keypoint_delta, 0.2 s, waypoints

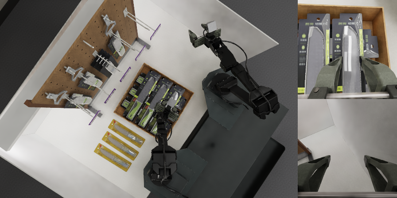R 249 1164 421, -41 56 72, 89 9 44, 69. L 130 1378 34, 33 83 45, 86 -7 -51, 38. Camera 1436, 0 100 5, 100 0 0

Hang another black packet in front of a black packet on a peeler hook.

R500500500496499498504500502 L501502499468504515533500477
